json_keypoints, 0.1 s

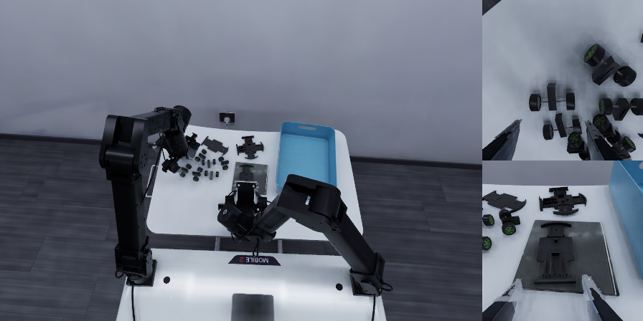R 283 28 37, 91 1 -42, 1 -100 0, 60. L 376 244 53, -2 -4 -100, 86 -51 1, 59. Camera -169 36 938, 54 1 -84, 4 -100 1
{"right": {"points": [174.0, 26.4, 87.0, 282.8, 67.5, 37.3, 283.5, -12.5, 37.0]}, "left": {"points": [378.2, 249.2, 173.2, 410.2, 224.0, 53.7, 342.2, 264.1, 53.1]}}

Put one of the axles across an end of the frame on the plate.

{"right": {"points": [174.2, 24.8, 86.9, 283.8, 64.9, 38.1, 283.7, -15.4, 38.1]}, "left": {"points": [380.8, 256.6, 170.6, 410.7, 231.2, 50.7, 342.1, 267.9, 51.0]}}
